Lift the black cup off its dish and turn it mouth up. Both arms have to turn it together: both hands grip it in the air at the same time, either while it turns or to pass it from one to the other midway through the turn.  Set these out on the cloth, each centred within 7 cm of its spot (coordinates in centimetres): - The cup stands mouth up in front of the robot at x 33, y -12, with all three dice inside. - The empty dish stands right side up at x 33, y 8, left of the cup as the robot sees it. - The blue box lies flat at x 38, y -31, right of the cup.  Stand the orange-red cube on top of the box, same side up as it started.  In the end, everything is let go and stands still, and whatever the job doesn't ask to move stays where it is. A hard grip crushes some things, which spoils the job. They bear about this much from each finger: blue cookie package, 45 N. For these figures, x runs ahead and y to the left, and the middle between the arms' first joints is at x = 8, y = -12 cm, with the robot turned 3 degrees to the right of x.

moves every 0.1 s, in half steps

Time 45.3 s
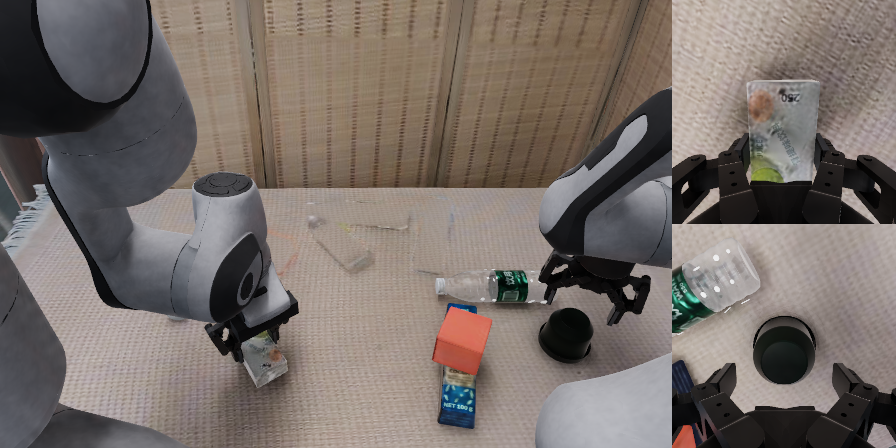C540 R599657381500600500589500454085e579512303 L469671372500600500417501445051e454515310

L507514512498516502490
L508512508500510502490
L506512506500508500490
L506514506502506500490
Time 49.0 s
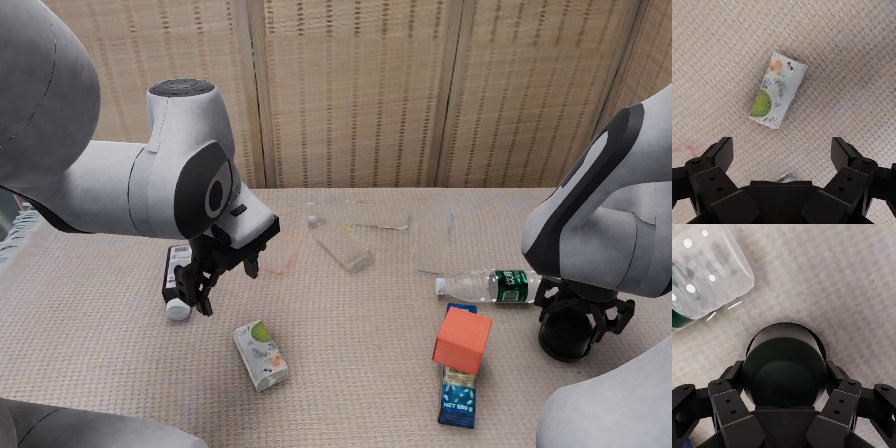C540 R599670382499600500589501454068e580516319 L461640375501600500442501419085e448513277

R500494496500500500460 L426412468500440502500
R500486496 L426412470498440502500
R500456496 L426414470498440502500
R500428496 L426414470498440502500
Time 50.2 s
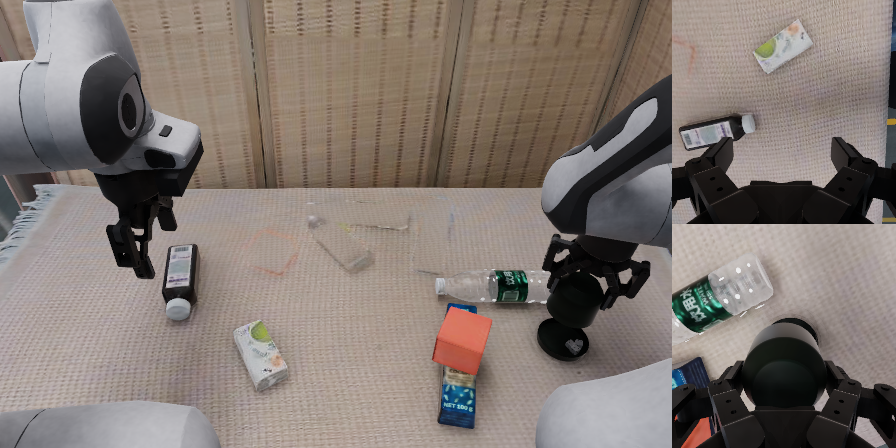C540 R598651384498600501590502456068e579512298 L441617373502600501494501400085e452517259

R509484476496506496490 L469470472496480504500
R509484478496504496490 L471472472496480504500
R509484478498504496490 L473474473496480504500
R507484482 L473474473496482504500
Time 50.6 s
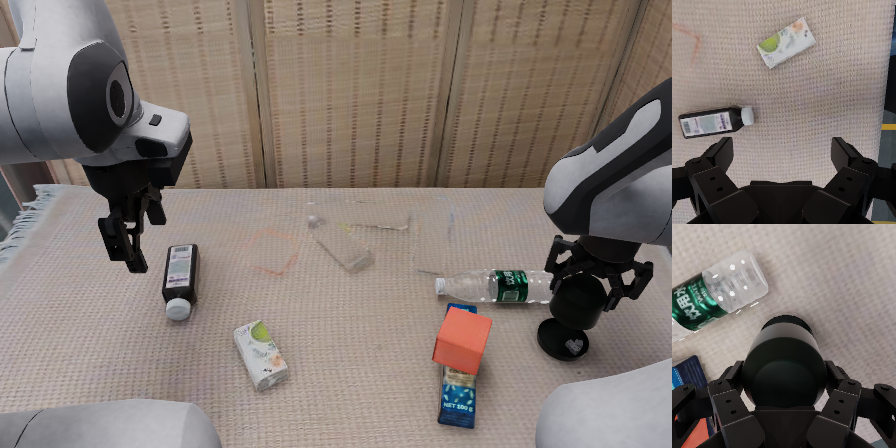C540 R599650383499600500589500455068e579512297 L439615373502600501501501400085e453518258

R503488486 L473474473496482504500
R499492490 L477480473496486504500
R496498494 L481484473496488504500
R498500498 L483488473496490504500
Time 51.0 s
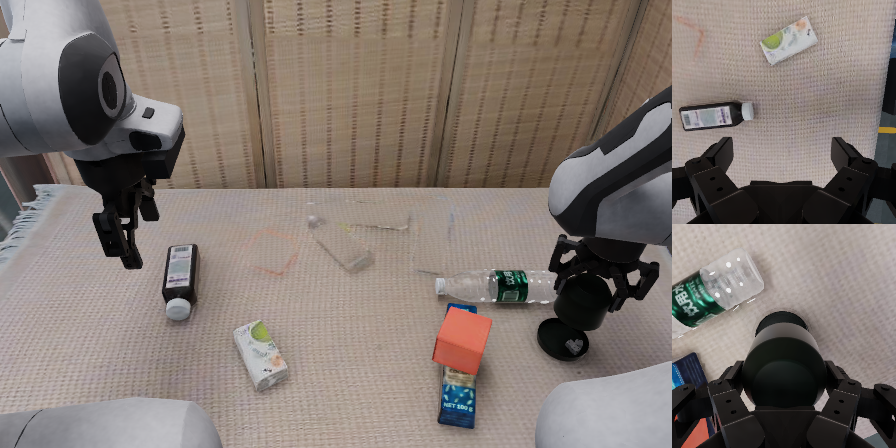C540 R599649381500600501589500454068e578512293 L437613373502600501505501400085e454518258

L485490473496492504500
R502504502 L485490473496492504500
R502504504 L487490473496492504500
R502504504 L487490477498494504500
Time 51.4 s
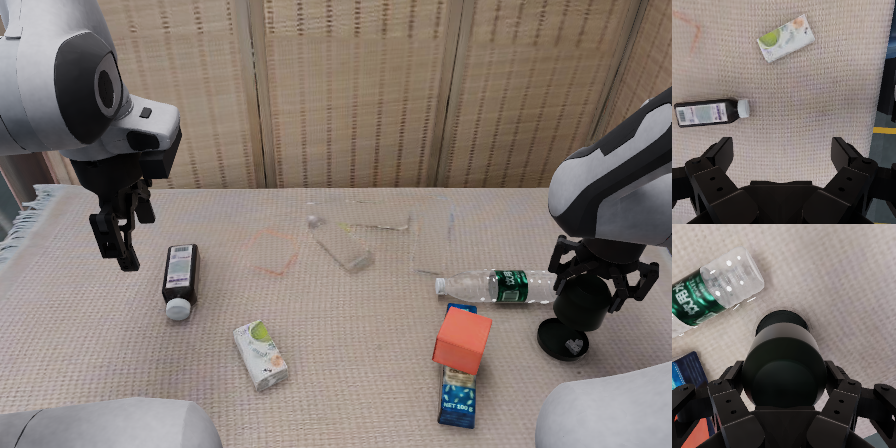C540 R599649381500600501589500454068e578512293 L436612372501600500507500400085e454518257

R502504504 L493492484
R502504504 L497496490
R502504504 L500502494
R502504504 L500508496
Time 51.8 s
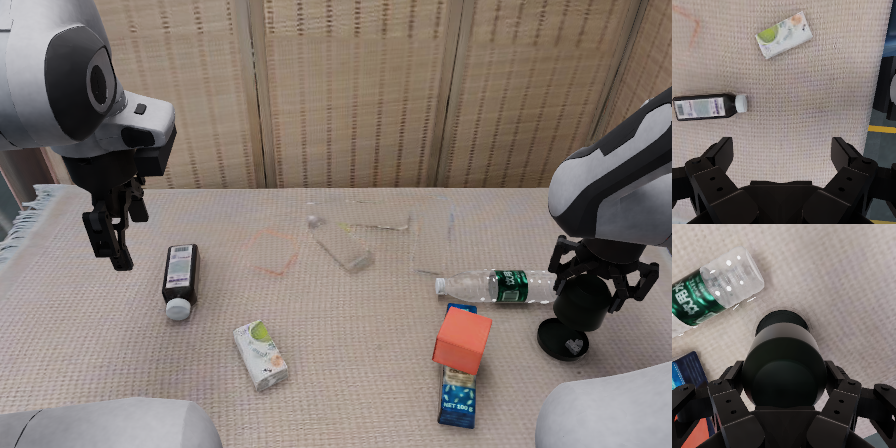C540 R599649381500600500589500454068e578512293 L435611370500600500508500400085e454519254

R502502504 L502510498
R502502504 L502508500
R502500506 L500504502
R502500506 L500502504
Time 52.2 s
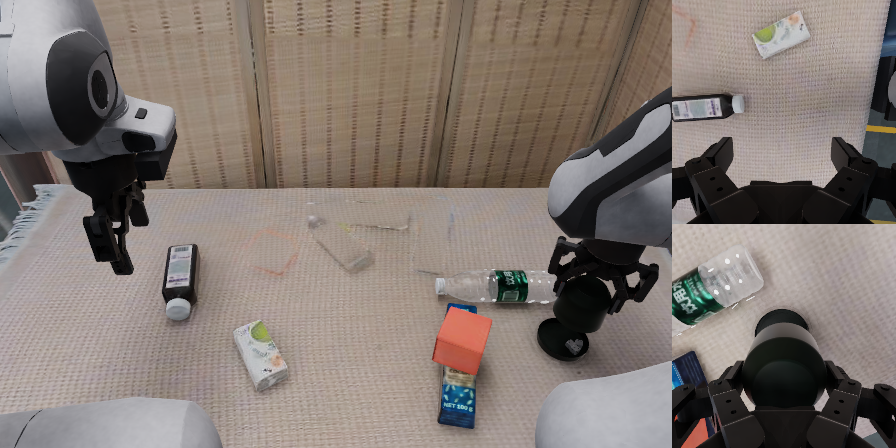C540 R599649380500600500589500454068e578512293 L436612369500600499508499400085e454519254

R502498506 L500500506
R502500504 L500500506
L500500506
L500500504
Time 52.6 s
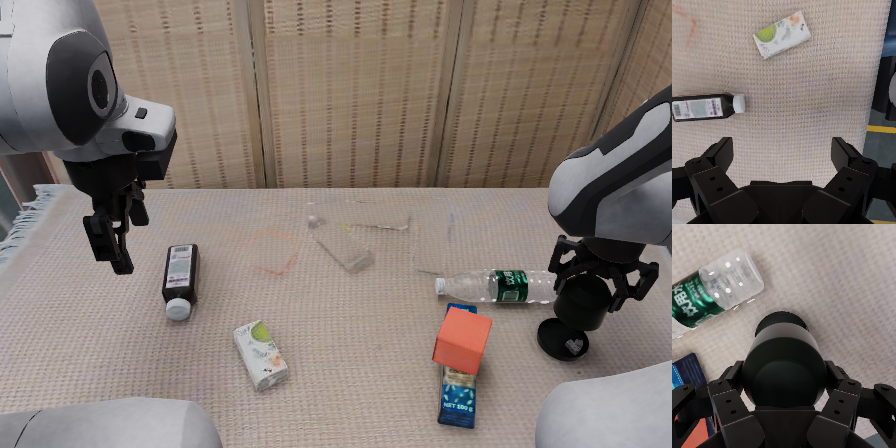C540 R599649381500600500589500454068e578512294 L436611370500600500508500400085e454519254

hold
hold
hold
hold
R494470500499500516490 L524506507499500484460
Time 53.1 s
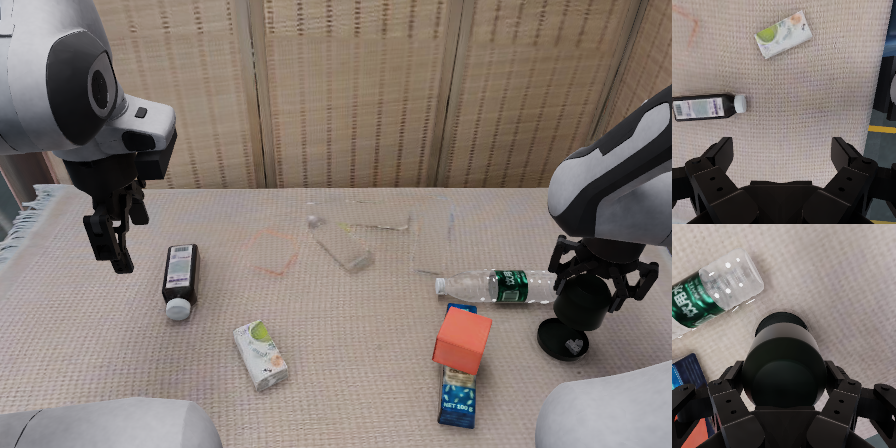C540 R599649381500600500589500454068e579512293 L435611370500600500508500400083e454519254

R488440499498498530490 L545508514500500470460
R486436499498498532490 L549508517500500466460
R460424500500496540490 L563508521500500460468
R432424496499496546490 L571506526499500454478
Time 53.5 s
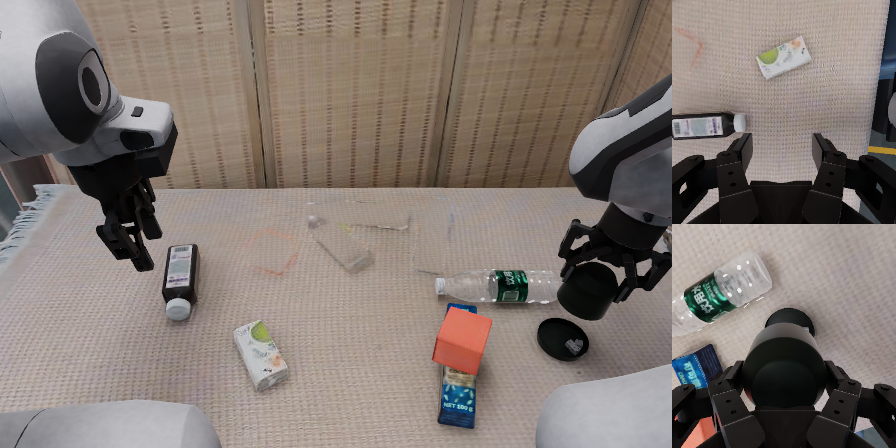C540 R599642382487599499588511454068e580512290 L441613371514599500510499401048e451518256

R428440494500494542490 L563502525500502460487
R416448493500494544490 L564502530500502456500
R404456493499494548490 L568500532501502454500
R414466493500496542490 L560496529500502460500
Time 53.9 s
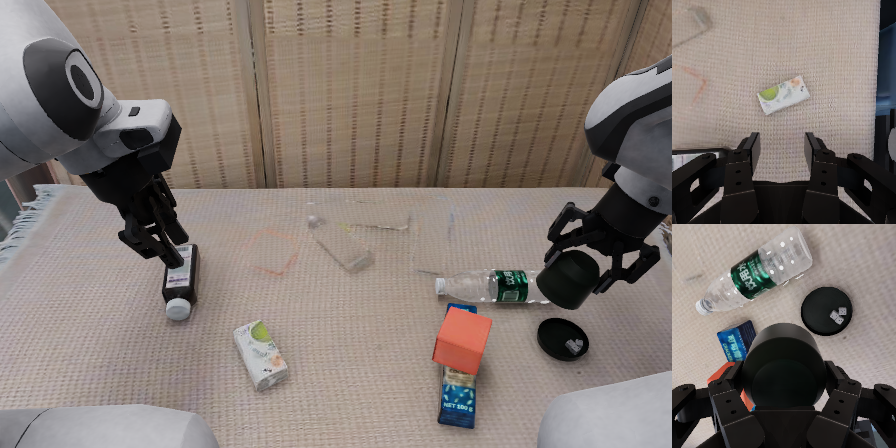C540 R589636382468595498585528455068e582513286 L450615373533594501511497401040e447517260

R408466495500494544490 L564498532500502458500
R402466495501494548490 L570496536501502454500
R414470495502496542490 L560496533500502460500
R410468497502496544490 L562498533500502458500
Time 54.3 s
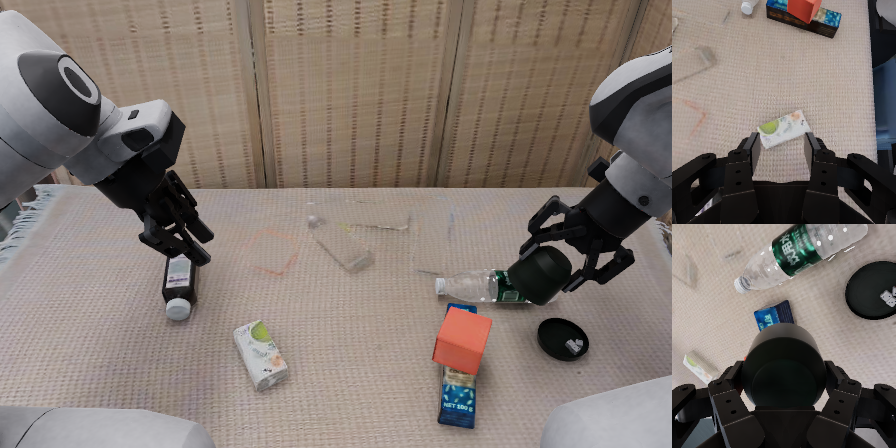C540 R578634381451587498579543456068e584513286 L458616375550587501511495401040e443516265

R404468497499494548490 L566496536501502454500
R414470497500494542490 L560494533502502460500
R412472499500494544490 L562496533500502456500
R406472501499494548490 L568494534501504454500
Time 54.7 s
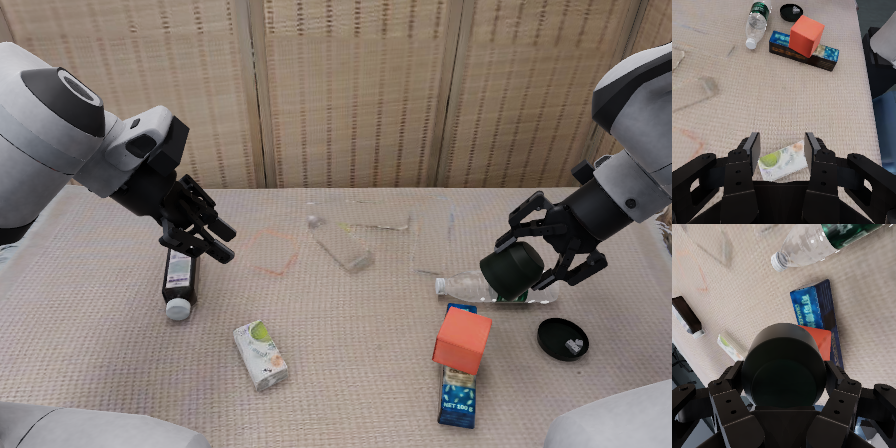C540 R566631381435576497569558457068e585513288 L465617378565576502512493401040e441514271

R420474500500496542490 L560492531502504458500
R416474501500496544490 L562492531502504456500
R410472501499494548490 L568490534503504452500
R422474502500494542490 L558488531502504458500
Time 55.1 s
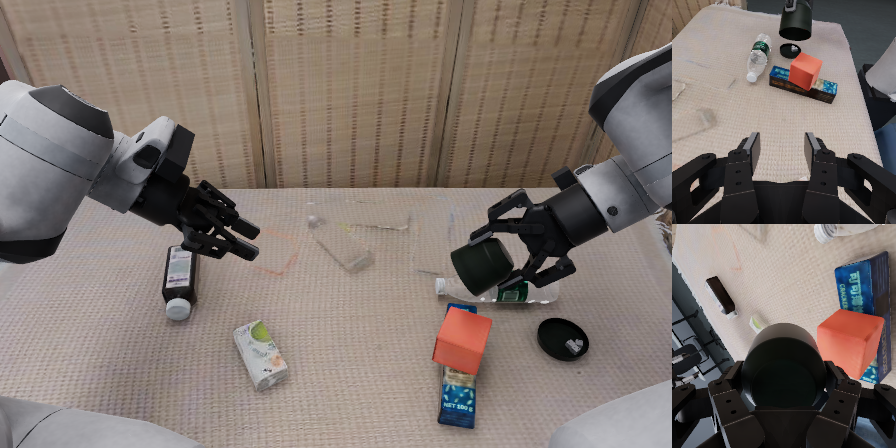C540 R554628380421561496557570457068e586513292 L474618380579562503511491401040e439513279

R418474504500494544490 L562490533502504456500
R412472505499496546490 L566492536503502454500
R424474506500496540490 L558490533502502458500
R418476506500496542490 L562494533502502456500
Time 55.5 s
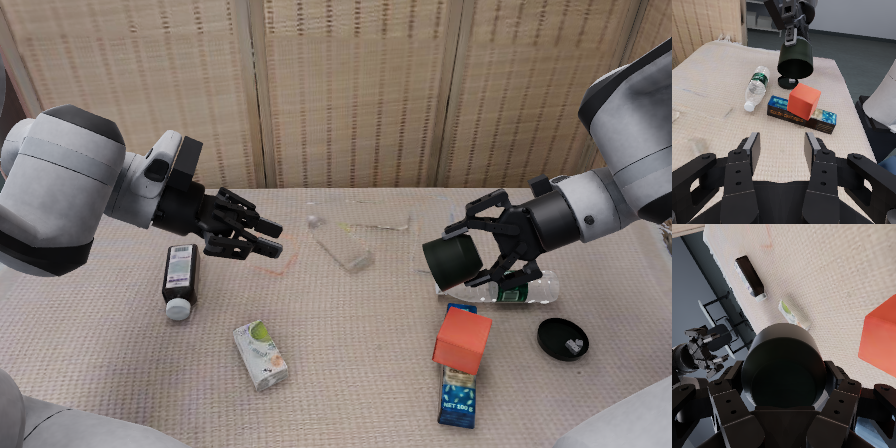C540 R543626380411546494544579457068e584513300 L482619382589546503509488401040e440512289

R412472505499496546490 L566494536505502452500
R426474506500496540490 L556492535506502458500
R426476506500496540490 L556496535506502460500
R429476508502496540490 L554496535506500460500
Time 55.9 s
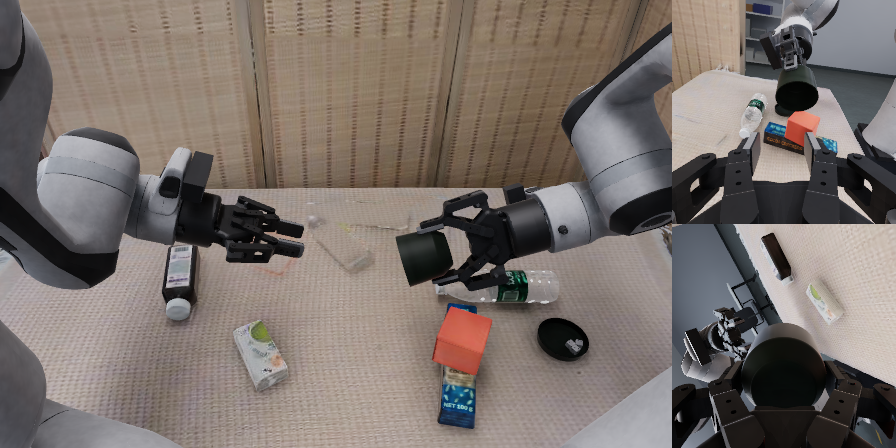C540 R532623379404529492529585457068e581513308 L490619383596529503507486401040e443513301

R429476508502498540490 L554494535506500460500
R445482509502498530490 L540494530506500468500
R454484507503498526490 L536496530506500472500
R458482508503498524490 L532492530507500474500
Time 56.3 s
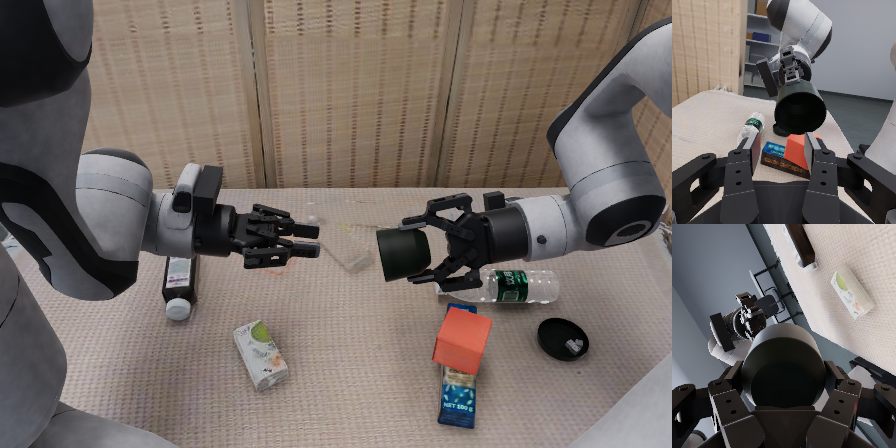C540 R525622380402515491518588457068e577515316 L495621384599516504506485401040e446515311

R460480508503498522490 L533488528507500474500
R462482508503498520490 L531488526507500476500
R466482506503498518490 L531490526507500480500
R468482506501498518490 L529490526507500480500
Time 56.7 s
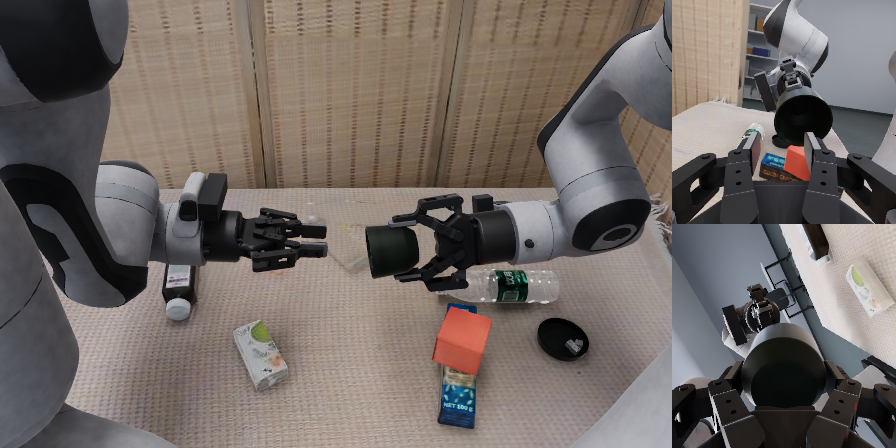C540 R521621380401509490512589457068e575516320 L497621385600509504505484401040e448517317

R468482506501500518490 L529488524507500480500
R468482506503500518490 L529488524509500480500
R472484504503500516490 L525488523509500484500
R480484505503500512490 L519486523509500486500
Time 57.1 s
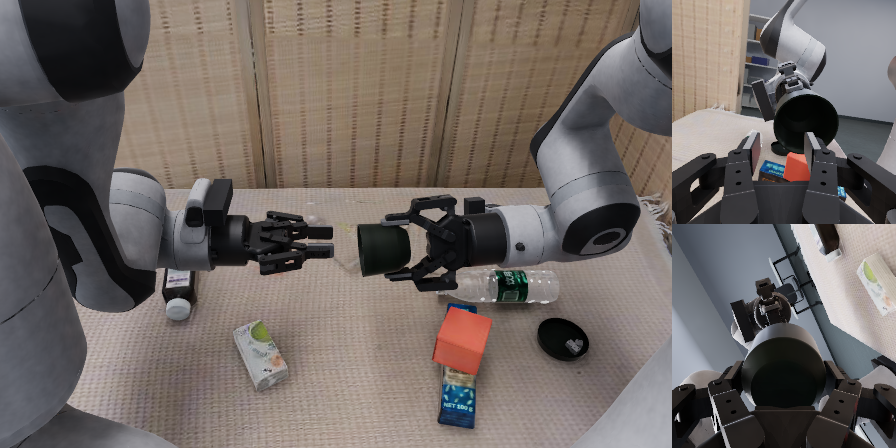C540 R518620380401504490508590456068e573517323 L500622385600504504505484401040e449518320

R486486505503500510490 L515484523509500488500
R488484505504500508490 L513482523509500490500
R488484505504500508490 L513482523509500490500
R488484505502500508490 L513482521507498490500
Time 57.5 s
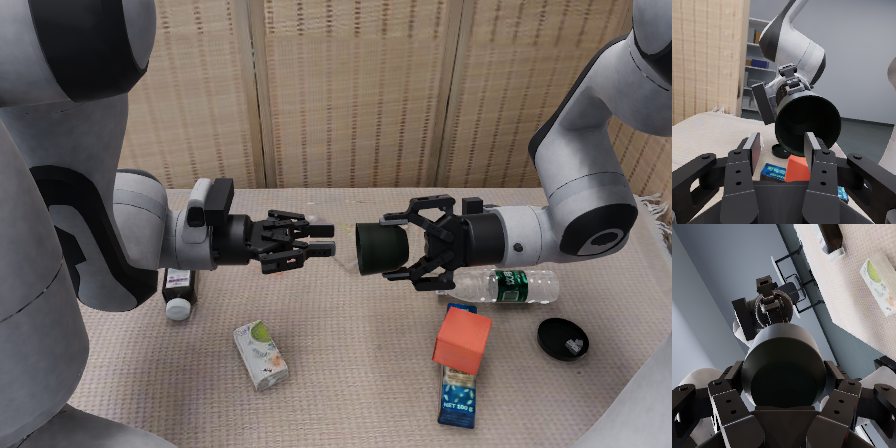C540 R517620380401502490506590457068e573517324 L500621386600502504504485401040e449519321

R490488503502500506490 L511486519506500492500
R494494502 L507494510
L504498506
hold
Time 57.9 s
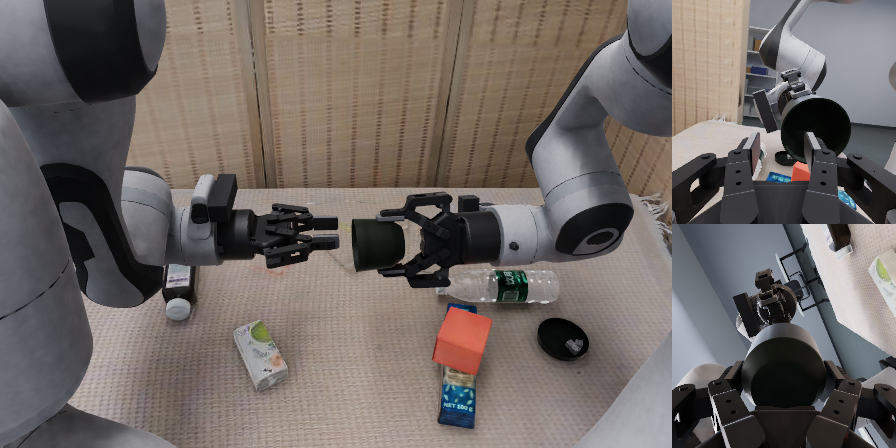C540 R516618380401500490504590458068e572517324 L501620388600499504504487401040e450519323

hold
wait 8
L514498499
L526498499
L534498500
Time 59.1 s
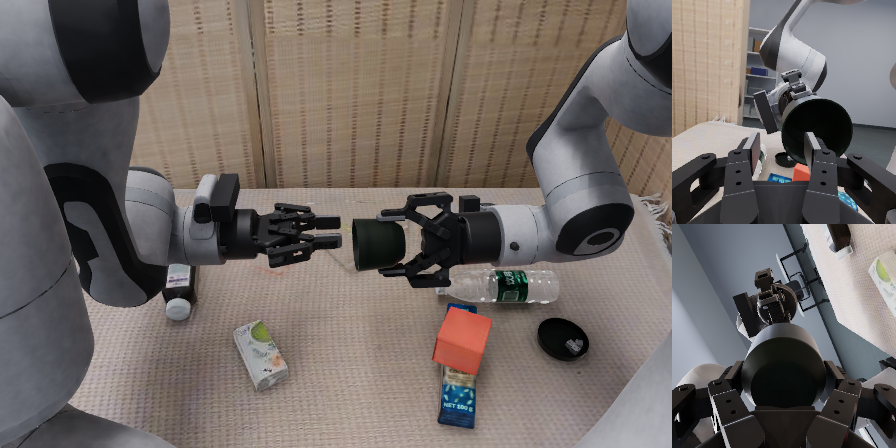C540 R516618380400500490504590458068e572517324 L503620388600498504503487401040e451520324

L530500500
L526502499
L520504501
L520506503
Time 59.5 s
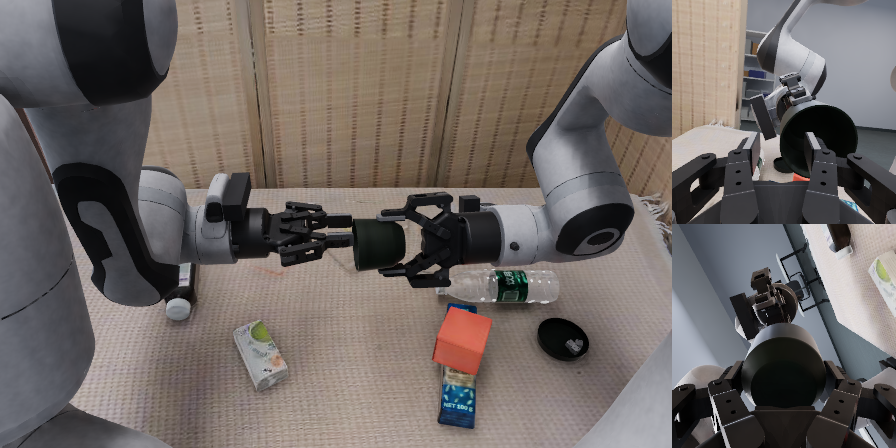C540 R516618380400500490504590458068e572517324 L507619388600497503503488401040e452520324

L520506503
L522506501
L520506501
L514506501
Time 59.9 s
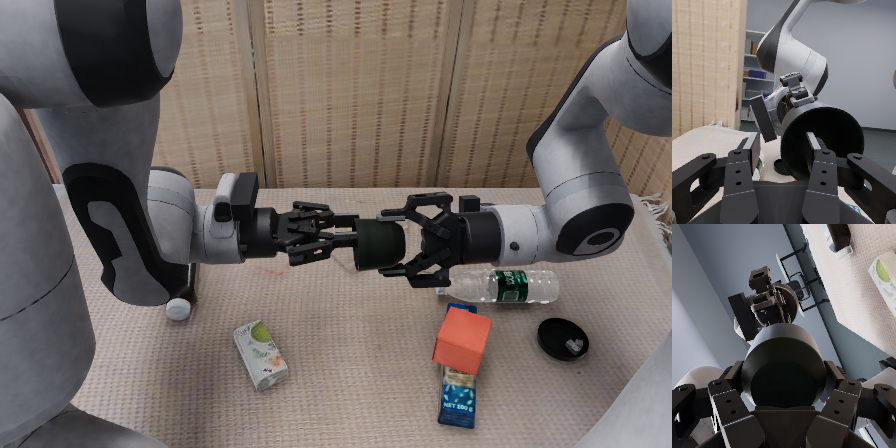C540 R516618380400500490504590458068e572517324 L510619389600497503503488401040e453520324

L508506500
L504506502498496504500
L502506502498496504500
L502504500498498504460
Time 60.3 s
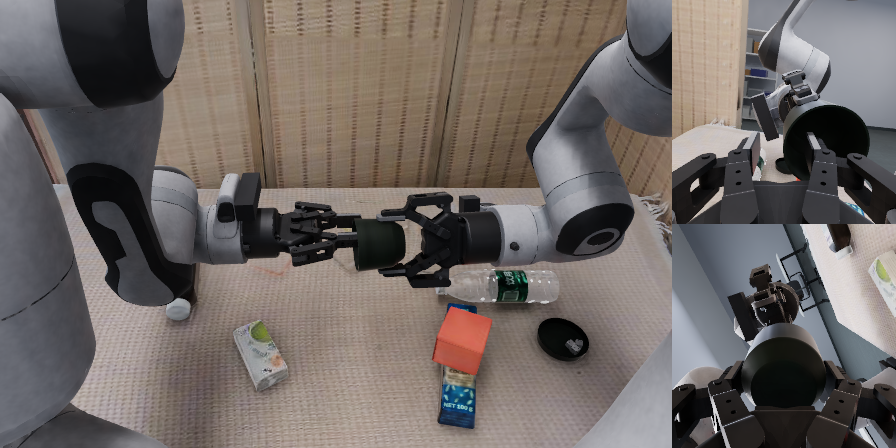C540 R516618380400500490504590458068e572517324 L510620389600498504504488401038e453520323

L502500496498498502460
L502498496498500502463
L500496498498500500473
L500496498498500500482
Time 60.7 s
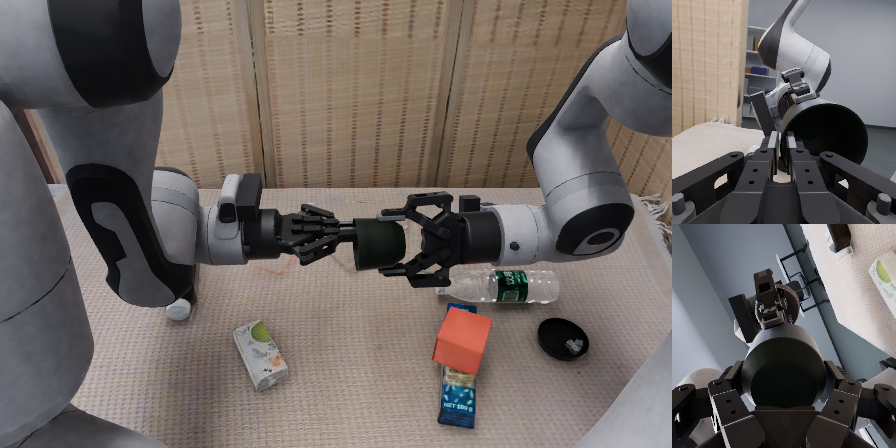C540 R516618381400500490504590458068e572517324 L511620389600499504504487401006e453519323

L500498500498500500492
L498500502500500500495
L498500502502500500495
L500500502502500500495
hold
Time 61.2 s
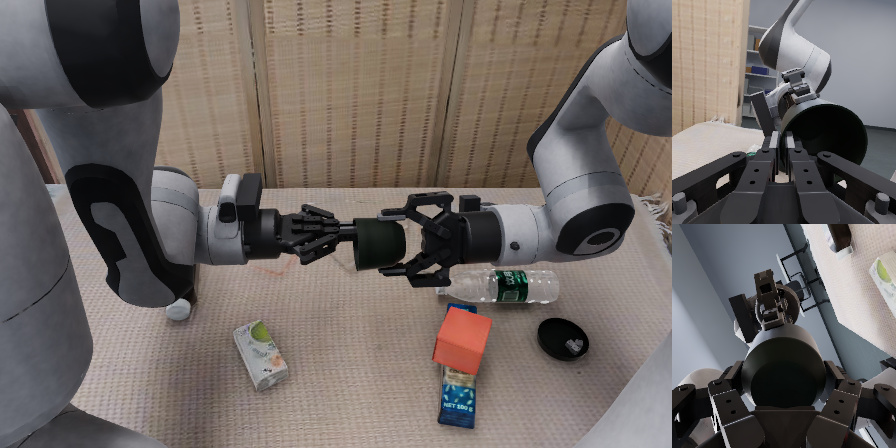C540 R516618381400500490504590458068e572517324 L511620389600499504504486401005e453519322

R500500498500500500518
R500500498500500500518
R500500498500500500518
R502500500500500500511
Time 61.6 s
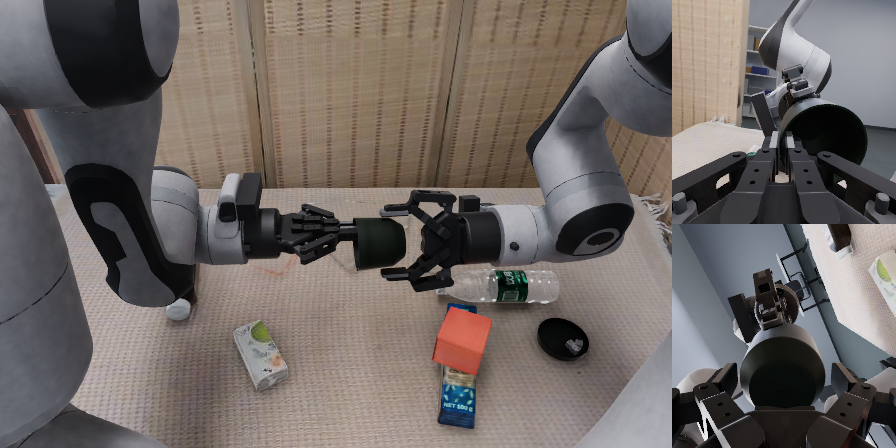C540 R516618380400500490504590457084e572517324 L511620389600499504504487401005e452519322

R532500504 L478502497
R562500507 L456506494500500502495
R570500508 L448506493
R583502513509494490500 L449514481499502518495
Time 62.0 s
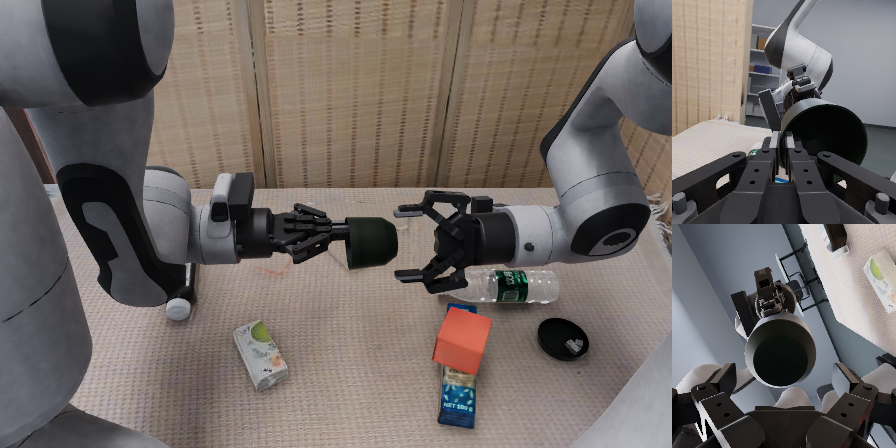C540 R522618380400501490505590457085e574517324 L507621390600501506506487401005e451519321

R585506515517486483500 L456518470498504532495
R585510515525478473500 L470520458496506544495
R585512515532474470500 L479514451493504550495
R583518515534472466500 L491512445493504552495
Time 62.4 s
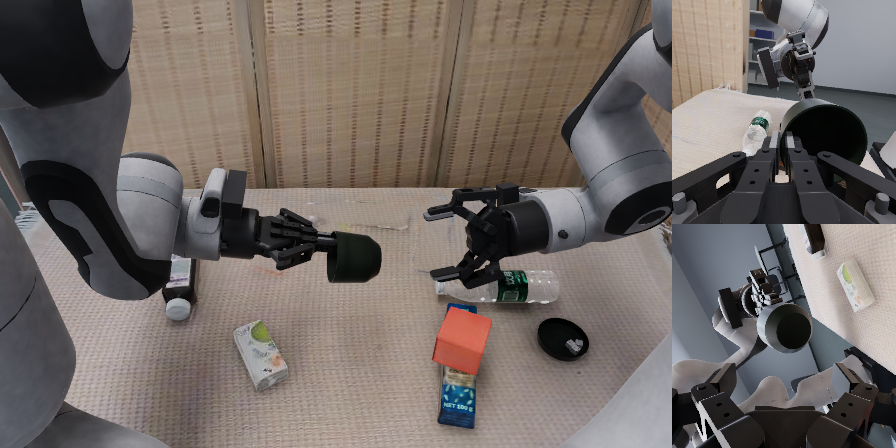C540 R534620380403513481519593467085e576517323 L502626387597522505508488401005e449515312

R581522512536472464500 L501514442493504552495
R581526512536472464500 L505518440493504552495
R582526510538472464500 L507522440491504554495
R584526511538472464460 L505524442491504554495
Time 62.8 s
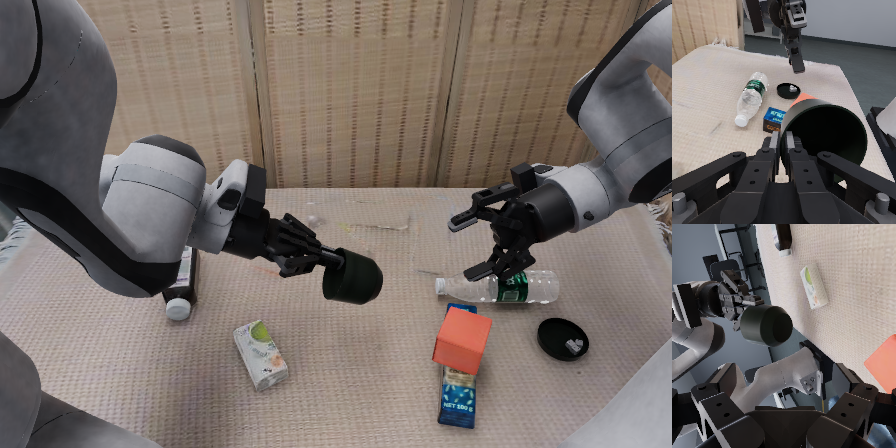C540 R546624380411534470539591487083e578516321 L502629381588548503510488401005e446512297

R586526509538472464460 L503526444491502554495
R586524509536472466460 L501526446493502556495
R586524509536472466463 L501528446493502556495
R584524509536472466473 L501530448493502556495
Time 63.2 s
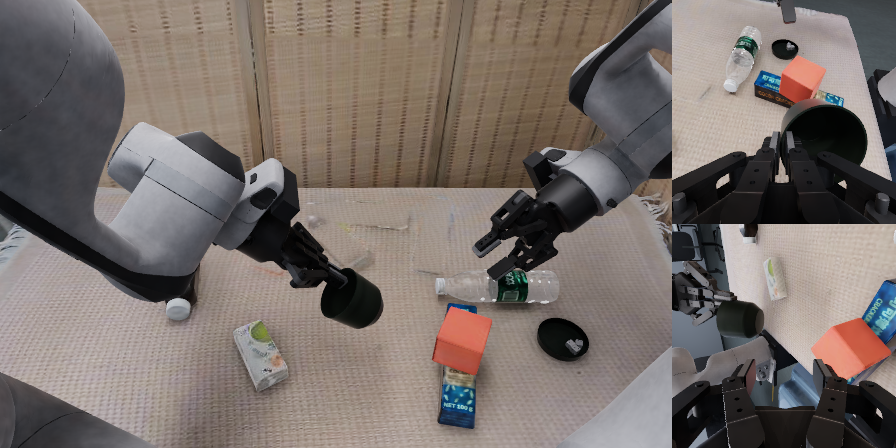C540 R557628380423554465555583508047e579515316 L503633375572570501513488402005e445512287

R584524511538472466483 L499532450493502556495
R584522511538472466493 L497536454493500556495
R582522508538472466500 L496538458495500556495
R580522504538472466500 L494542462495500556495
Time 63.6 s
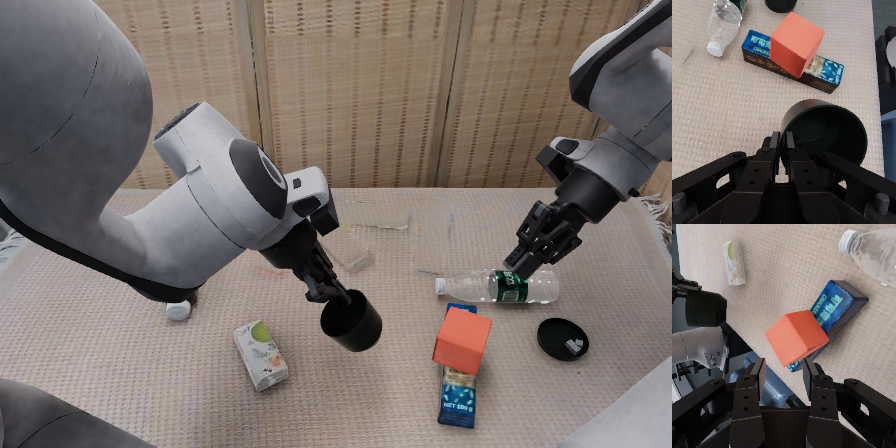C540 R570632381440572465566569529035e581514311 L505637369550586499515490402005e447512281

R576524502536472468500 L492544466495500556495
R574522500536472468500 L487548473493500556495
R574522500538472468500 L483552479493498558495
R576522498538470468500 L483556487493498558495
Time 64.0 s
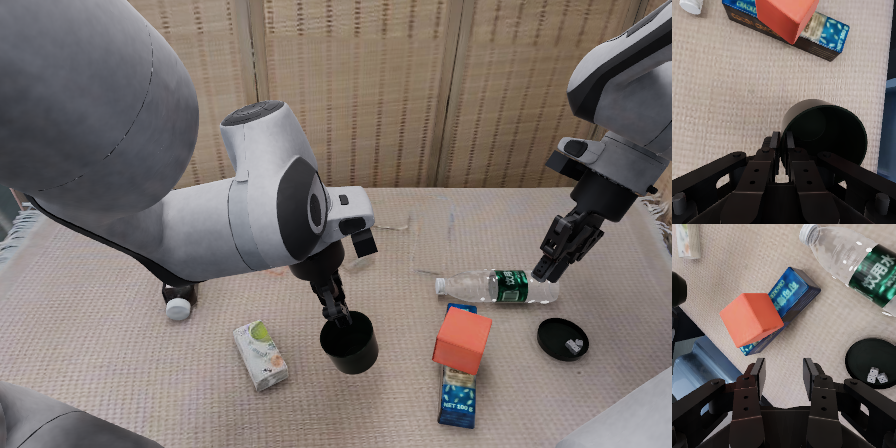C540 R582636381459586470571551548035e583513305 L504642364525597497516493402005e451512280

R576522498538470468500 L486560495493498558495
R568522498536472470500 L494576504494498544495
R560522499534474472500 L498594508492498530495
R548520499527478477500 L498598508493498516495
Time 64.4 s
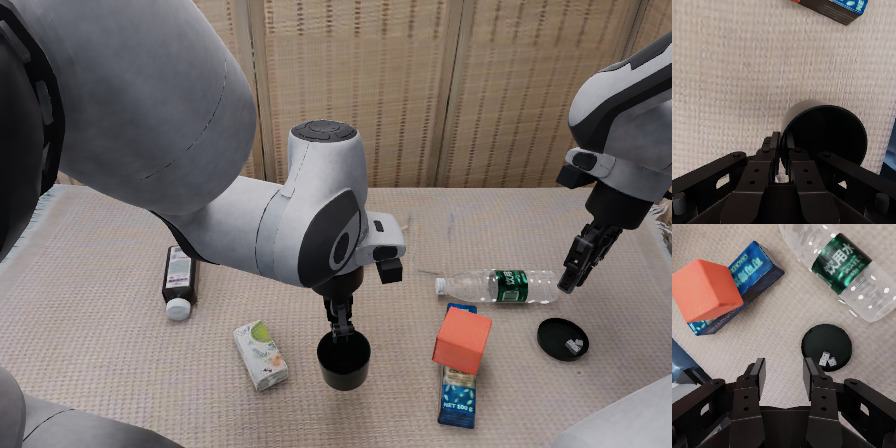C540 R592640381477595480570531564035e585513298 L503650363504600497517497402005e457512287

R544532498529478476500 L498602508491498510495
R544544500531474474500 L500600506492498506495
R536560500534472470500 L502574506494498504495
R526570499532472470500 L504550506494498502495
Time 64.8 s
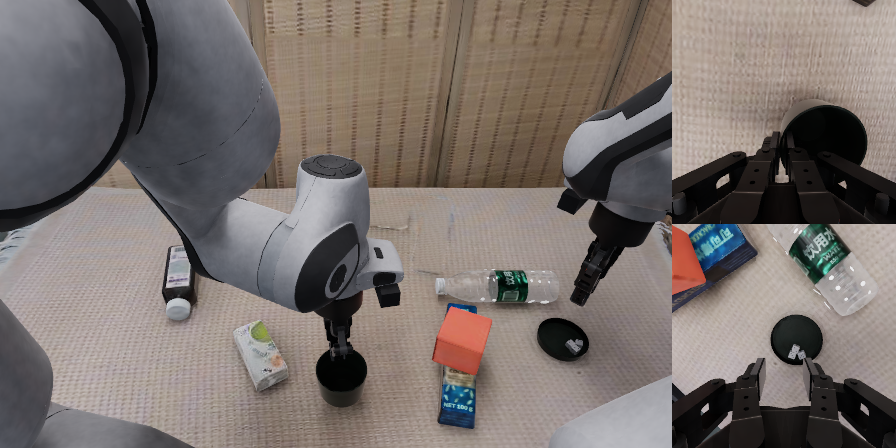C540 R599647382492599492565511576035e585512296 L502661363502600496518496402005e460513300

R512582497523480479500 L504530506
R506584498513488487500 L504518506
R508582500506496492500 L502512506
R512574507502496494500 L500512504
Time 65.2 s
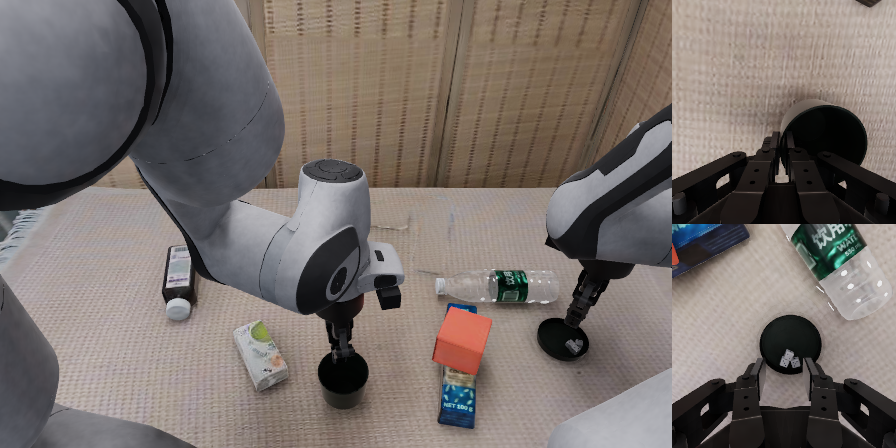C540 R598658380499600499560501580035e584513301 L503663364502600495518495402005e461514303

R511556511 L500512504
R511548511 L500510502
R511540513 L500508500
R511536513
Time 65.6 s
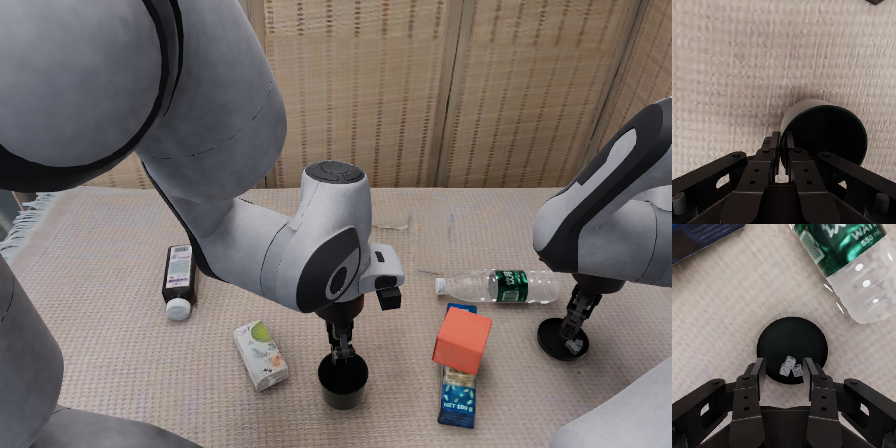C540 R598665380499600499560501580035e581514310 L503664364501600494518494402005e461514305

R511532513
R511528513
R511526515 L498496500
R509526515 L498496498
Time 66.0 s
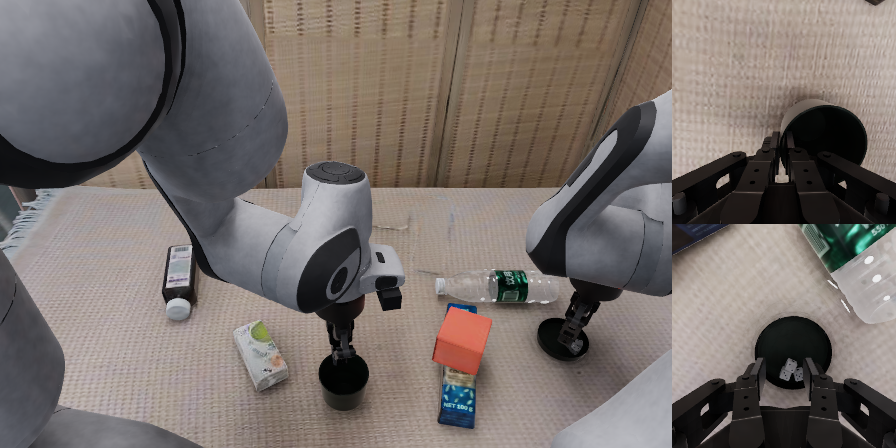C540 R599668379499600499560501580035e579514315 L503665364501600494518494402005e461514306

R509524517 L498496500
R507520516 L498496500
R509514517 L498496500
R509510517 L498496500
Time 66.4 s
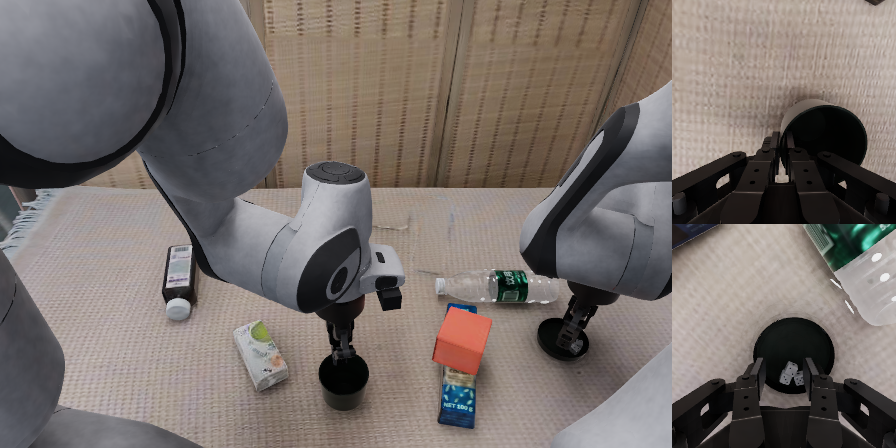C540 R599670379499600499560501580035e578515318 L503665364501600494518494402005e461514306

R509506517 L498496500
R507506516 L498496500
R507504516 L498498498
R507506512
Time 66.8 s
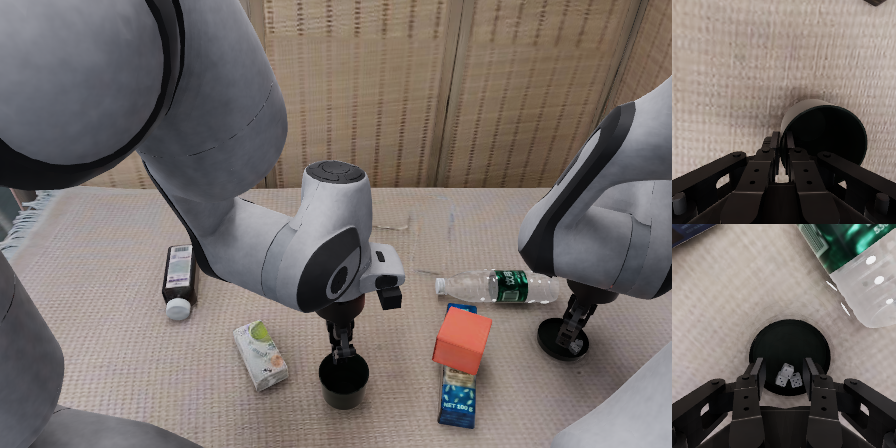C540 R599670381499600500560501580035e578516320 L503664365501600494518494402005e461514306

R506504508 L498500498
R506504502 L498500496
L496500496
L498500496
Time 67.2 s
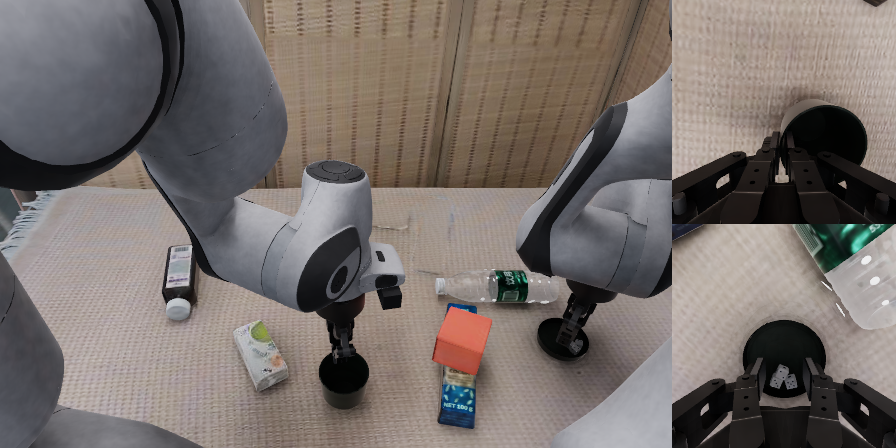C540 R600671382500600500559500581035e577516321 L503664365501600494518494402005e461514306

L496500496
L498500496
L498500496
hold
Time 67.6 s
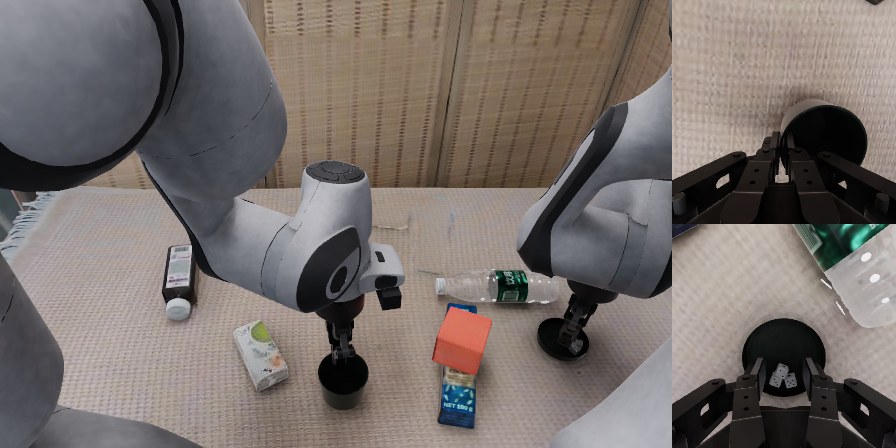C540 R600671381500600499559500580035e577516322 L503664364501600494518494402005e461514305

R498496500
R496496500
R496496500
R496496500
R498506502 L502500500500500500523
R498514504 L502500500500500500523
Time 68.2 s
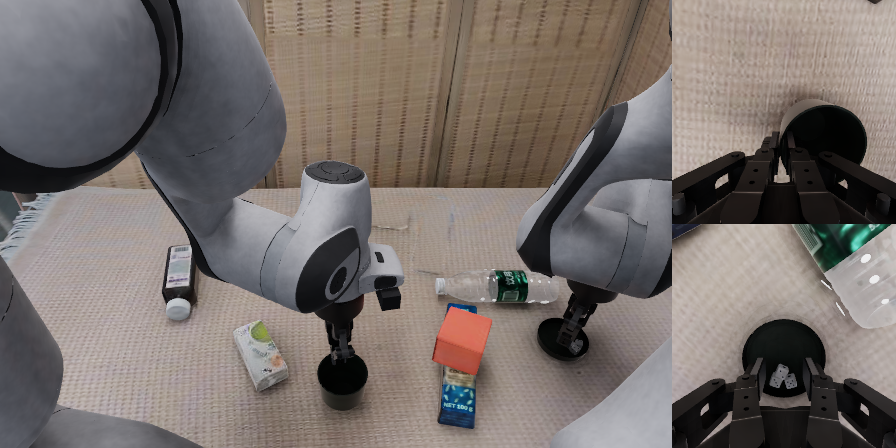C540 R600671382500600500559500580035e577516322 L503664364501600494518494402011e461514304

R502518502 L500470500500500500521
R508522496 L500442500500500500513
R516522493 L490416501502500500540
R521518489 L480400505502502498540
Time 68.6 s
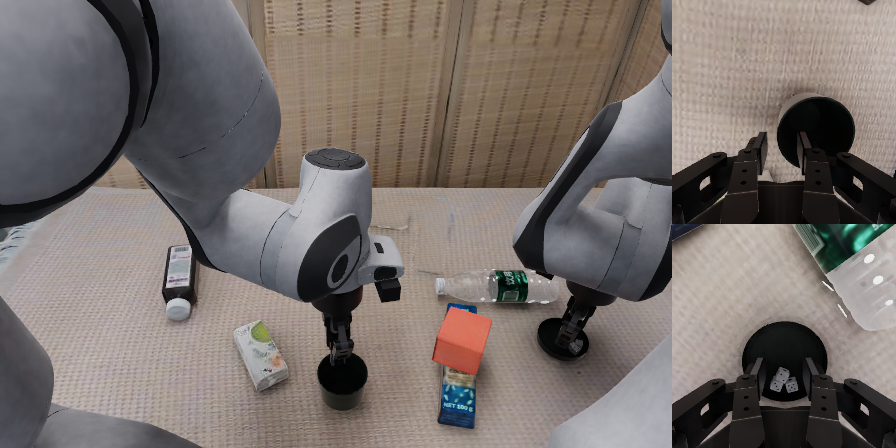C540 R600672381499600501559500580035e577517323 L501658364500600493520494402032e459513298

R521516489 L474400507502502498540
R519512491 L452414507502502496540
R515512491 L434432506502502496540
R513512491 L420446506502502496531
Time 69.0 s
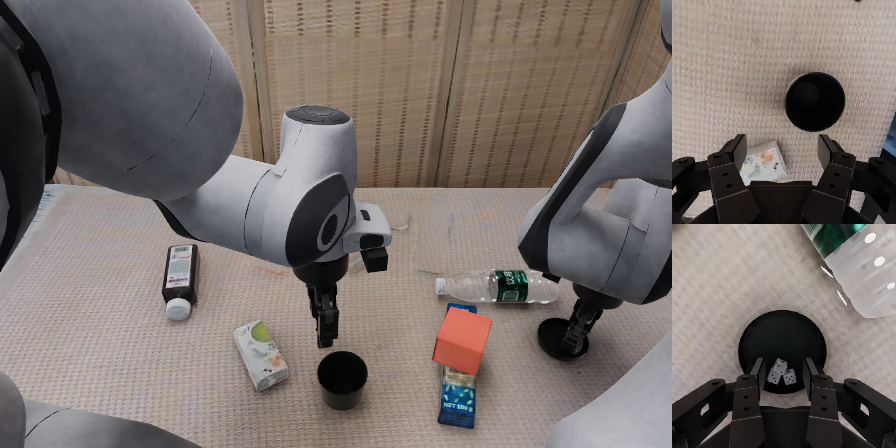C540 R602673380499600501559500580035e577517324 L495645365499600495520495402067e456512283

R508512492 L410462503502502496522
R506510494 L404470505502502496513
R504510494 L399476507
R504510494 L397478506
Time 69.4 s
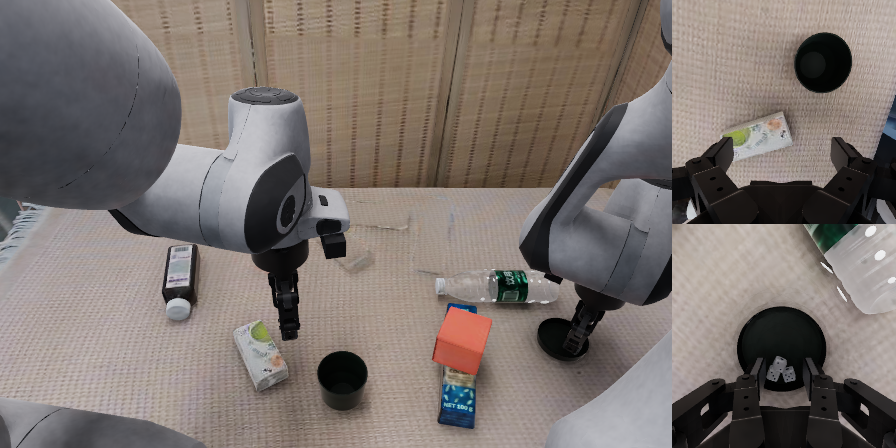C540 R603673380499600500559500580035e577517324 L482641366500600495521496402084e453513274

R502510496 L395478508
R502508496 L395478508504506500500
R502504498 L393476510504506500500
L393476508504506500500
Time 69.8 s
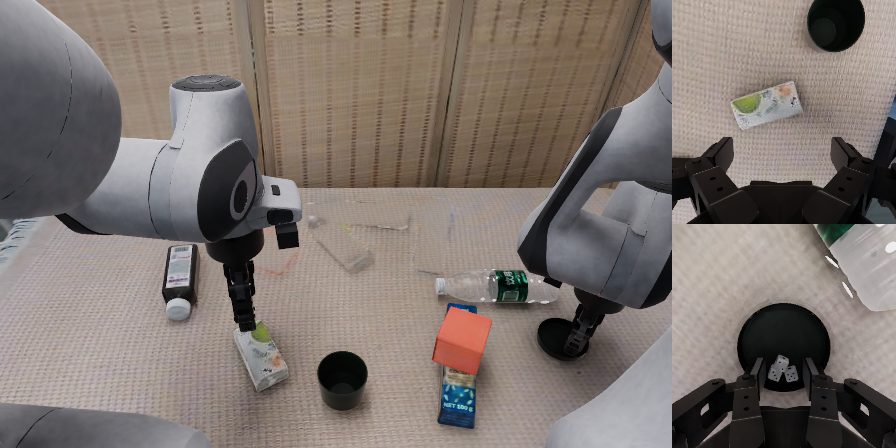C540 R603675379500600500559500580035e577518326 L468637367500600496520497402084e452514268

L395476508
R500498502500500500466 L397472508
R500498502500500500466 L399466509
R500498502500500500469 L401462509502504500500
